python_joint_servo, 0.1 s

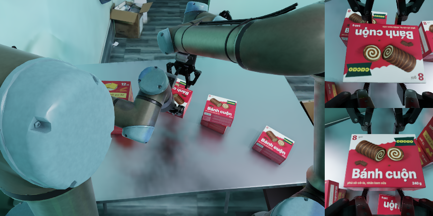R joints -62 -122 -89 -76 109 49, 538 -67 167, -39 17 -90, 39 92 1, 48. L joints -112 -103 -133 -11 90 -178, 430 -19 164, 38 -16 -91, -39 -92 0, 48. Camera -111 8 884, 61 -1 -79, 0 -100 0
right.servo_j([-1.083, -2.122, -1.554, -1.327, 1.902, 0.857])
right.gripper.move(0.048)
left.servo_j([-1.956, -1.791, -2.316, -0.186, 1.570, -3.109])
left.gripper.move(0.048)

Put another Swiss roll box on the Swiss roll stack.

right.servo_j([-1.096, -2.153, -1.504, -1.350, 1.902, 0.858])
right.gripper.move(0.049)
left.servo_j([-1.935, -1.811, -2.283, -0.190, 1.555, -3.076])
